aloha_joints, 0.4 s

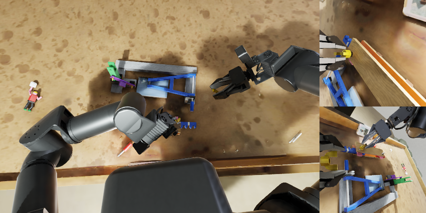R joints 73 -122 -31 -84 -79 -10 65, 406 -255 152, -17 82 -55, 93 -5 -37, 43. L joints -53 21 -72 -112 -74 -64 -57, 311 -83 102, 25 -42 -87, 85 53 -1, 19. Camera 146 -2 848, 30 -4 -95, -11 -99 0
[-0.930, 0.371, -1.265, -1.952, -1.286, -1.119, -0.990, 0.18, 1.275, -2.130, -0.540, -1.470, -1.374, -0.181, 1.141, 0.41]

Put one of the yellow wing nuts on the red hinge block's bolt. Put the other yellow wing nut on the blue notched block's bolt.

[-0.973, 0.419, -1.217, -2.038, -1.087, -1.100, -1.125, 0.19, 1.326, -2.065, -0.571, -1.578, -1.229, -0.439, 0.943, 0.27]
